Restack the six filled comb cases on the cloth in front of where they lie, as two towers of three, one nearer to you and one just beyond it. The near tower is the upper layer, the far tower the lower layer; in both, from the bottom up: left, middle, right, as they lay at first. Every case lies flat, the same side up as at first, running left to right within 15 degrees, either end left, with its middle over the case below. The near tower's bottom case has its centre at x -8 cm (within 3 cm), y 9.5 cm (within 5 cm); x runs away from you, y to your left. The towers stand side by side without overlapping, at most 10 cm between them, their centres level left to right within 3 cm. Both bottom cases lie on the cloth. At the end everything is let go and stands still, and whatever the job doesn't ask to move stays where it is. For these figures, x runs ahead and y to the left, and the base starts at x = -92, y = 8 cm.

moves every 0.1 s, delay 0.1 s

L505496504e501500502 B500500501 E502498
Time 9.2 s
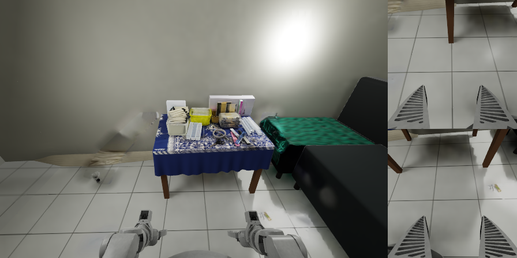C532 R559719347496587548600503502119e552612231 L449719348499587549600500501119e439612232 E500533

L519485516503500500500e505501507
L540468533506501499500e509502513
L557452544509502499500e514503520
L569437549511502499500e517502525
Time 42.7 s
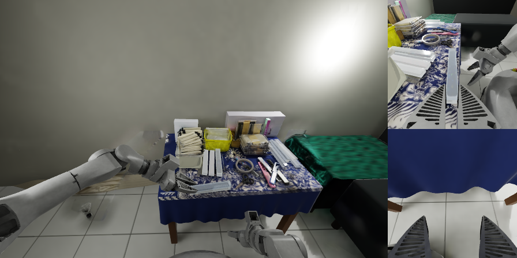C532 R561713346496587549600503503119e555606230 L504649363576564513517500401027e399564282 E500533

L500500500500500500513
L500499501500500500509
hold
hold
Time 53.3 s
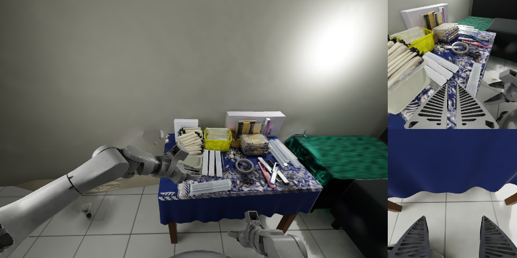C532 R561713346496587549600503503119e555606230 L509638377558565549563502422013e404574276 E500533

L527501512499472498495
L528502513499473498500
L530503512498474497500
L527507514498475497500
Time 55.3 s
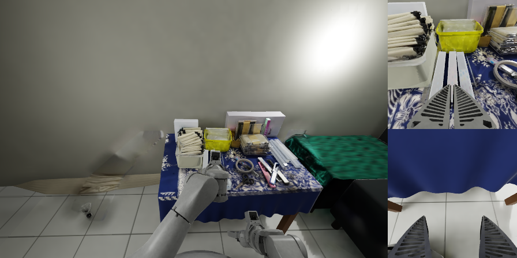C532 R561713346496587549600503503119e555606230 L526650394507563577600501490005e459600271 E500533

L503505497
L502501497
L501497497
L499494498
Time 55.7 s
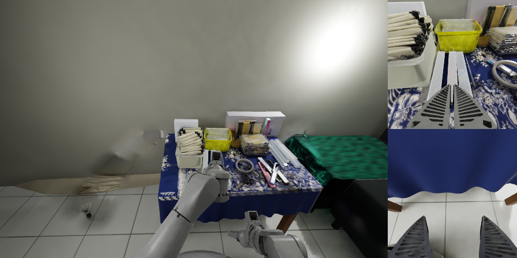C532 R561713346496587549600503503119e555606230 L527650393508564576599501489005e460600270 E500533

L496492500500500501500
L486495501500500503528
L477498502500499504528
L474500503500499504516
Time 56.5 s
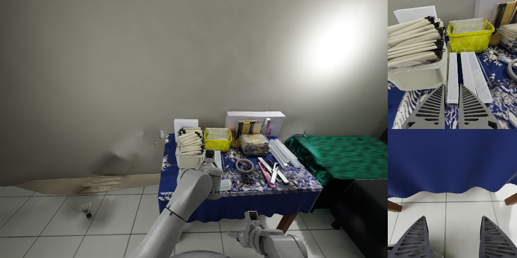C532 R561713346496587549600503503119e555606230 L516648394502564577599508491032e457601270 E500533

hold
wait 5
L500502502
L499505503
L499508503
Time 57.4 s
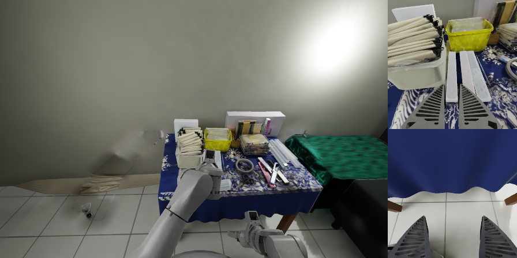C532 R561713346496587549600503503119e555606230 L517649394502565576599507491032e458601269 E500533

L498510503
L498509502
L499506501
L499503501
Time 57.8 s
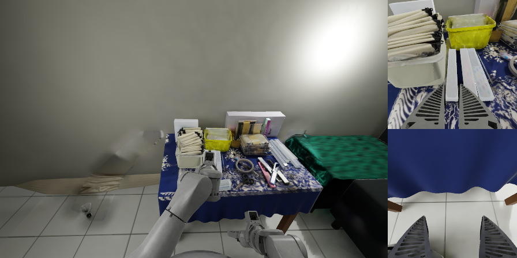C532 R561713346496587549600503503119e555606230 L516652394502565576599507491032e457601269 E500533

hold
L500501501501500500494
L500500501501500500494
L499501500500500501488
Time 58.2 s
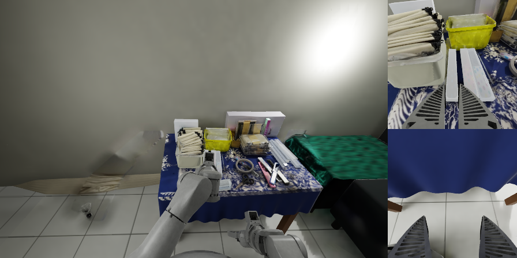C532 R561713346496587549600503503119e555606230 L516653395502564577599507491027e457601269 E500533

L500501500500500501488
L500501500500500501488
L499501500500500500494
L499501500500500500494
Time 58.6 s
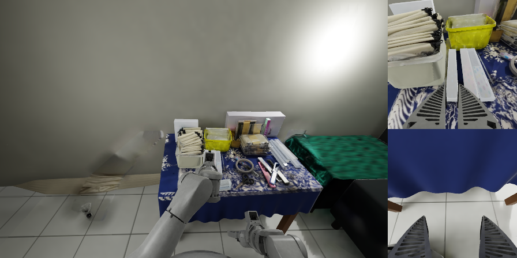C532 R561713346496587549600503503119e555606230 L516653395502564577599508491027e457601269 E500533

L499497498500500500494
L500493497500500500504
L500486496
L500480495
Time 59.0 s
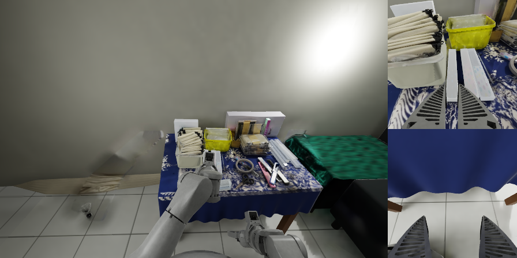C532 R561713346496587549600503503119e555606230 L516650394502564577599509491027e457601269 E500533

L499477494500503499500
L498478493500505498500
L494483492500511498500e476502497
L493488491499516497500
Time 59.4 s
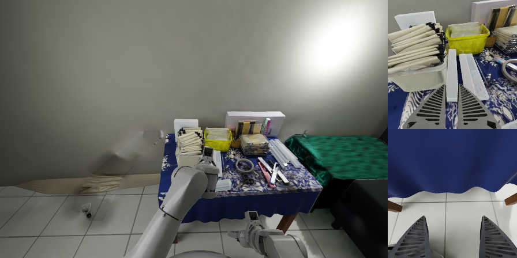C532 R561713346496587549600503503119e555606230 L516642391510564576598506482027e450601268 E500533

L487494490499520498500
L484496491500523498500
L478498492500526499500
L476497493500528499500e411449519
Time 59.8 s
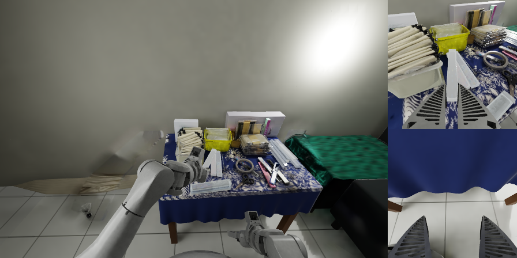C532 R561713346496587549600503503119e555606230 L514642385538565566587500451027e427594270 E500533

L473496495501529500500e420437521
L470496497502529501500
L471495498502528502500
L473494500502528502500
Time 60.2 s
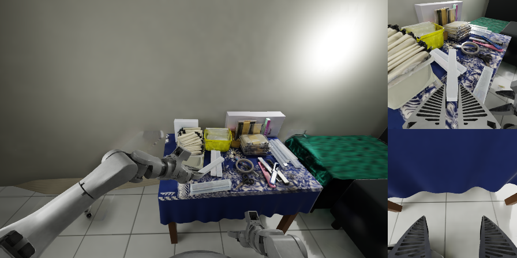C532 R561713346496587549600503503119e555606230 L507642378563565543558498419027e404574277 E500533

L478492501502526501500
L481491503503524500500
L486491502502521499500
L489492501502518499500
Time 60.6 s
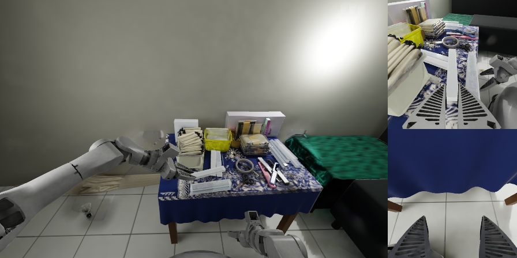C532 R561713346496587549600503503119e555606230 L499642375574565519526498404027e401563285 E500533

L495494502502513499500
L498498502501509500500
L501503501501505500500
L503506502
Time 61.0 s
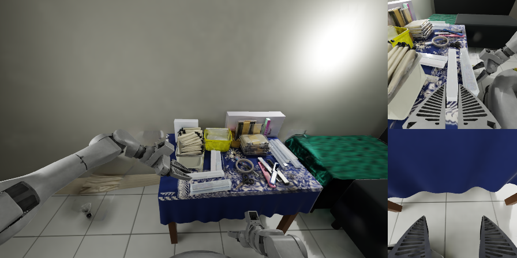C532 R561713346496587549600503503119e555606230 L497642376576565510513499401027e404561291 E500533

L502511500
L502513499
L502514498e503499504
L502513499e503499504
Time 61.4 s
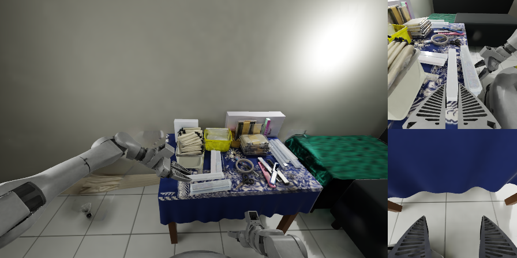C532 R561713346496587549600503503119e555606230 L498649374575565509512499401027e406562292 E500533

L500506504
L502505503
L503505500
L502505500
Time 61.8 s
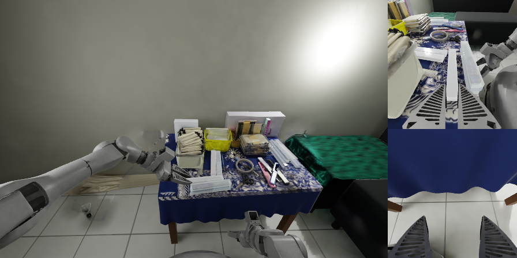C532 R561713346496587549600503503119e555606230 L497651376576565510513500401027e407562293 E500533

L502504500
L502503499
L502502499
hold
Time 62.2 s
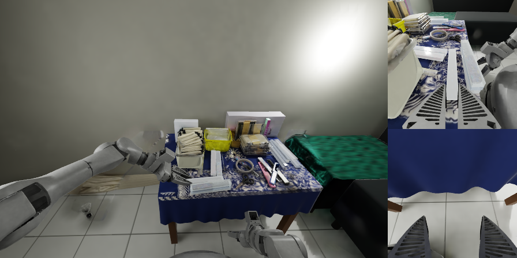C532 R561713346496587549600503503119e555606230 L497652376576565510513500401027e408562293 E500533

hold
hold
L501500499500500500514
L501500499500500500513
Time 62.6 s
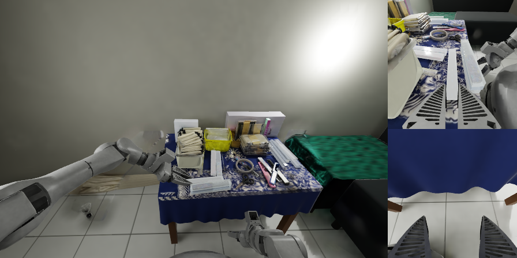C532 R561713346496587549600503503119e555606230 L498653376576565510513500401029e408563293 E500533

L501500500500500500510
hold
hold
hold
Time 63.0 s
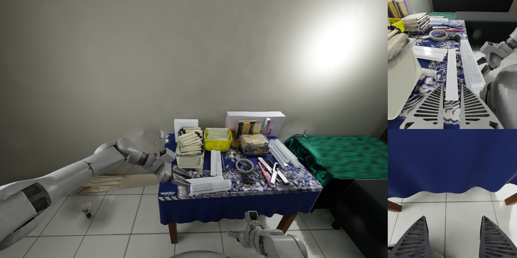C532 R561713346496587549600503503119e555606230 L498653375576564510513500401038e407562293 E500533

L499493500
L498486500
L497475501
L497467501
L500471502500497499500
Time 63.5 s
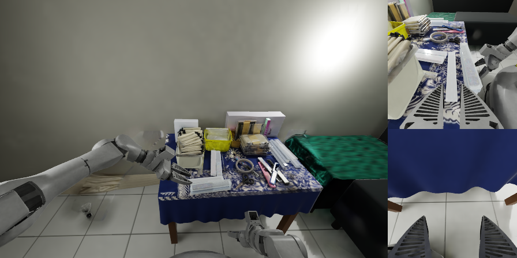C532 R561713346496587549600503503119e555606230 L497645375575565510513500401038e405560291 E500533

L504477503500495499500
L509488504500489500494
L512496505500485500494
L516502503499480500488
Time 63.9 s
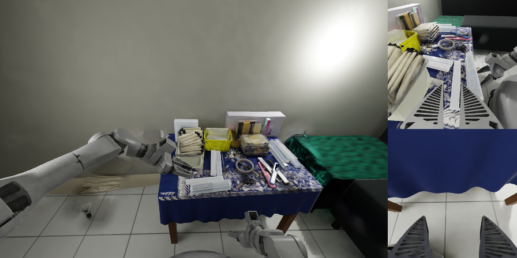C532 R561713346496587549600503503119e555606230 L500639379573564522527501404032e401560287 E500533

L519502505499477500488
L523504502498475500488e503523486
L527504503498473499488
L529503503499472499490
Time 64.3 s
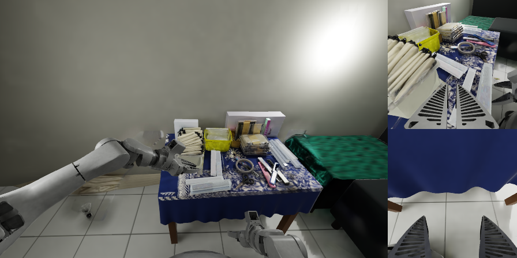C532 R561713346496587549600503503119e555606230 L506639385559564548562502421012e404570282 E500533

L533504502499471499500
L536505500498472498500
L538503501498472497500
L537507502498474497500
